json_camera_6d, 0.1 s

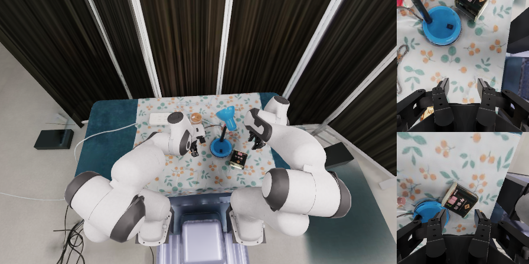R 296 63 1157, -19 61 77, 21 79 -58, 46. L -15 96 1144, 24 48 85, 20 83 -52, 47. Camera 1229, 0 -50 -86
{"right": {"position": [0.296, 0.063, 1.157], "rotation": [0.960, -0.054, 0.275, 0.210, 0.787, -0.580], "gripper": 0.046}, "left": {"position": [-0.015, 0.096, 1.144], "rotation": [0.950, -0.292, -0.108, 0.195, 0.830, -0.523], "gripper": 0.047}}

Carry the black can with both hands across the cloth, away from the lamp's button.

{"right": {"position": [0.300, 0.071, 1.185], "rotation": [0.939, -0.059, 0.339, 0.259, 0.771, -0.582], "gripper": 0.047}, "left": {"position": [0.028, 0.116, 1.165], "rotation": [0.925, -0.364, -0.111, 0.254, 0.809, -0.530], "gripper": 0.047}}
